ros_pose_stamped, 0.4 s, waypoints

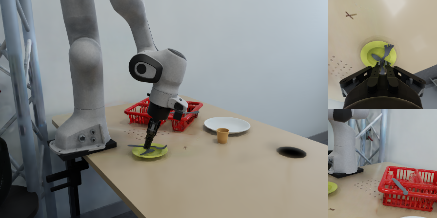R 115 -213 47, -23 20 -95, -68 -74 1, 11. Camera -446 -1062 480, 57 77 -29, 80 -60 0
pose: {position: {x: 0.1153, y: -0.2126, z: 0.0469}, orientation: {x: -0.921, y: 0.359, z: 0.143, w: 0.050}}
gripper: {position: 0.0109}

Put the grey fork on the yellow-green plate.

pose: {position: {x: 0.1154, y: -0.2164, z: 0.0405}, orientation: {x: -0.920, y: 0.360, z: 0.145, w: 0.055}}
gripper: {position: 0.0003}
